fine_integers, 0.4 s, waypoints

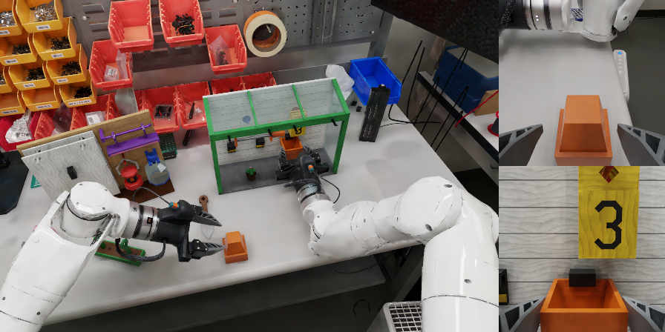R 701 -150 75, 99 12 4, 12 -99 0, 55. L 427 72 83, 8 -82 -57, -100 -9 -1, 54. Camera -8 10 774, 69 -3 -73, -8 -100 -3
70078,-14971,7452,-21152,-1284,-21975,5547,42695,7157,8277,17178,-15857,9129,5368

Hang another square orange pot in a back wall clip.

68220,-15107,7261,-21158,-1255,-21968,6976,42794,4650,6239,16698,-15171,9630,5472
